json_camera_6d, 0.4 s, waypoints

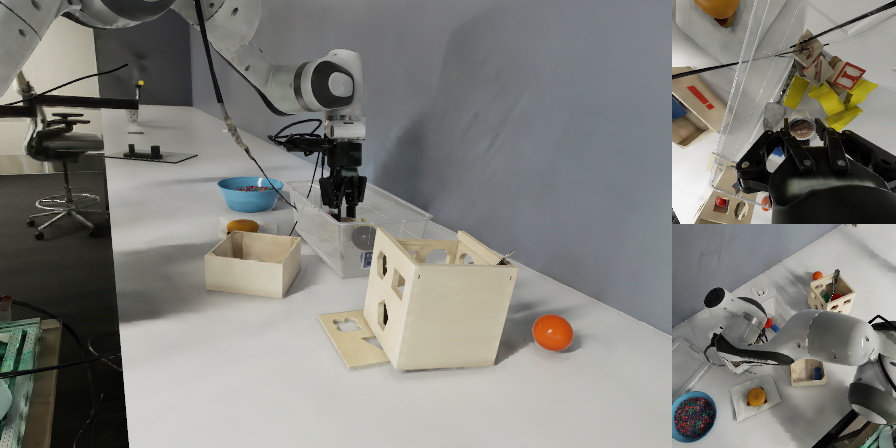R 17 -9 998, 0 99 14, 61 -11 78, 49. Camera 356, 5 -95 -31
{"arm": {"position": [0.017, -0.009, 0.998], "rotation": [-0.790, -0.084, 0.607, 0.613, -0.108, 0.783], "gripper": 0.049}}

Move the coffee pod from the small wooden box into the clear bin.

{"arm": {"position": [0.020, -0.002, 1.006], "rotation": [-0.785, -0.108, 0.610, 0.620, -0.136, 0.773], "gripper": 0.010}}
